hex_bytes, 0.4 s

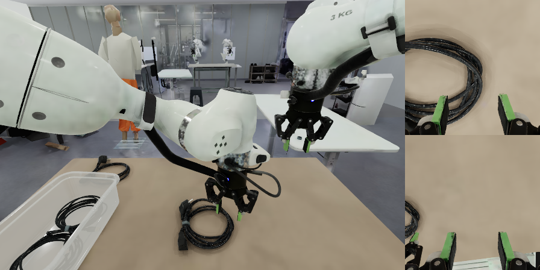R 264 263 467, 1 100 0, 99 -1 -15, 44. L 75 431 389, 0 100 -1, 90 -1 -43, 52. Camera 507, 0 43 90, 100 0 0

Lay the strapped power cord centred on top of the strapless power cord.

80080080080080080077C7FE8288138008008005DB
